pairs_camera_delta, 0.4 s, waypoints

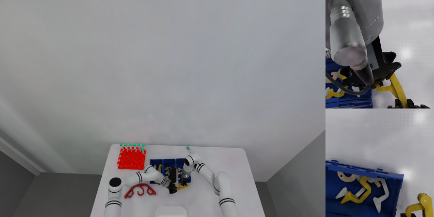R 133 527 1213, -10 73 67, 22 68 -70, 8. L 86 555 1178, 47 60 64, -5 75 -67, 12. Camera 1317, -2 -68 -73

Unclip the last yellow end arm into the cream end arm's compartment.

R: position x=+4 y=-11 z=+8 rotation rx=+1.4 ry=+1.0 rz=+0.8 grip=-8 | L: position x=+1 y=+7 z=-5 rotation rx=-1.2 ry=+0.5 rz=+0.5 grip=-12
